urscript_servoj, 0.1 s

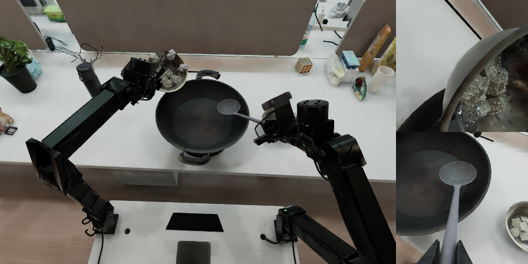R joints 18 48 68 -54 -9 -9, 235 -204 298, 71 39 -58, 49 -87 2, 15. L joints -24 90 85 -35 -13 -60, 434 158 246, 76 -10 -64, 40 -71 58, 4. Camera -178 -34 855, 56 4 -83, 4 -100 -2
servoj([0.3070, 0.8324, 1.1787, -0.9500, -0.1521, -0.1540]) # right
rq_move(211) # right
servoj([-0.4183, 1.5699, 1.4881, -0.6107, -0.2336, -1.0449]) # left
rq_move(245) # left

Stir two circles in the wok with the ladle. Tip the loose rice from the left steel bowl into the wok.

servoj([0.0815, 0.9567, 1.3634, -1.1736, -0.4241, -0.3909]) # right
rq_move(255) # right
servoj([-0.4989, 1.6500, 1.5766, -0.6079, -0.2336, -0.7431]) # left
rq_move(255) # left
